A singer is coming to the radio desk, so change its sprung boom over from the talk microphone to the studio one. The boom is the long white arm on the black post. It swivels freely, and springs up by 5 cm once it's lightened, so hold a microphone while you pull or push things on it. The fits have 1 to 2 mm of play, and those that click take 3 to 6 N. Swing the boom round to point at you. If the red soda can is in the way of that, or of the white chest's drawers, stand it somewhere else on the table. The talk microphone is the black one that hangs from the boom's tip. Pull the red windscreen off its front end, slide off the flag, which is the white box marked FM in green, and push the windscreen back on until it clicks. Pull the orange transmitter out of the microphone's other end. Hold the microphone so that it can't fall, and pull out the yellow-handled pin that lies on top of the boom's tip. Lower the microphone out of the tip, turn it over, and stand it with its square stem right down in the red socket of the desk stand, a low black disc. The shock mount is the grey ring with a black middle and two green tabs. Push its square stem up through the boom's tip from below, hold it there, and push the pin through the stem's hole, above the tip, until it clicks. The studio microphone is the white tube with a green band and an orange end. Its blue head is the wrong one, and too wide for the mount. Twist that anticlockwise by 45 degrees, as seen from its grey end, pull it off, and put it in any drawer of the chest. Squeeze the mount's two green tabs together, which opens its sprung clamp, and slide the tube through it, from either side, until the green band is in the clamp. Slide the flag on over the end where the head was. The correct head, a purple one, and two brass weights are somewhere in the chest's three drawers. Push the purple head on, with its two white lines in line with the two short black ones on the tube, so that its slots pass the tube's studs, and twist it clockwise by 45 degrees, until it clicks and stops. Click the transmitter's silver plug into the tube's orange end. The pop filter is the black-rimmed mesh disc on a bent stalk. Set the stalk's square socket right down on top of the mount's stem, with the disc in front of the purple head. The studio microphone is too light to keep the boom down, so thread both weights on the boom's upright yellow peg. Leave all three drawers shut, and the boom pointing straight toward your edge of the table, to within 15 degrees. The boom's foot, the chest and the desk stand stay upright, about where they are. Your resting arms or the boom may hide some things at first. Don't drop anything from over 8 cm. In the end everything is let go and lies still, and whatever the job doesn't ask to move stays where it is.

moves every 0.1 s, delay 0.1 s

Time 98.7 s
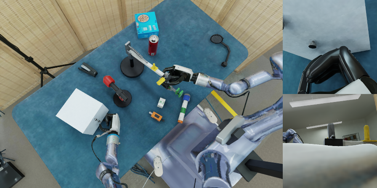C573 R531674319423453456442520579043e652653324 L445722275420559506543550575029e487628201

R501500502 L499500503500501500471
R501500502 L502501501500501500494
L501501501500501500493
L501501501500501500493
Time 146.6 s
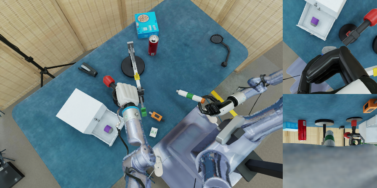C573 R574687297421536549447499415025e668639324 L477667290488599497494502600036e493580204

L465547495514476505490
L477552489512476503490
L484553485512476502490
L488557484510476502490
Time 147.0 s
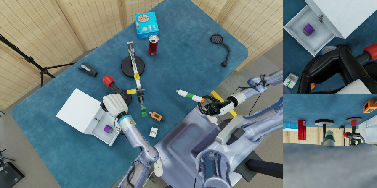C573 R574687297421536549447499415025e668639324 L465687286480598510461483591036e485611211

L487559484509475502490
L489554489506480501490
L489548492504485501490e524549516
L493536497503492501490
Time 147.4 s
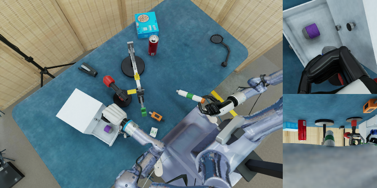C573 R574687297421536549447499415025e668639324 L460710281475596513437474573036e491639216

L499530499
L501524501
L501521500
L500514500
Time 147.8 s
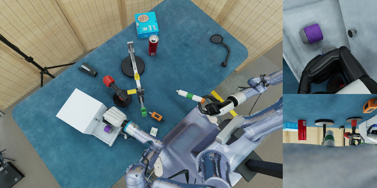C573 R574687297421536549447499415025e668639324 L459720281474596513436473572036e496647218

L501510500
L501504500
hold
hold
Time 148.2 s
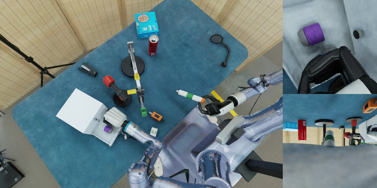C573 R574687297421536549447499415025e668639324 L459722281474596513436473572036e498649219

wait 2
L501501500500500500522
L501500500500500500522
L501500500500500500516
L500499500500500500505
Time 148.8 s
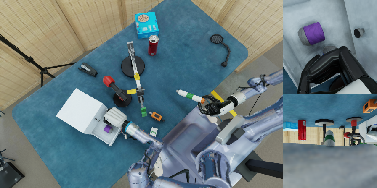C573 R574687297421536549447499415025e668639324 L460722281474596513436473572043e498649219

L499495500
L498490500
L498479500
L498470501
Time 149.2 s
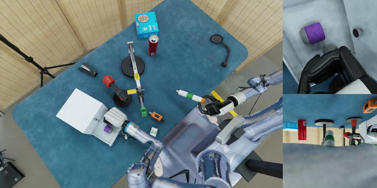C573 R574687297421536549447499415025e668639324 L460719280475596512436474572043e496646217

L503466498506501497500
L508466495510503494500
L514471488516505489505
L518475485522508485505
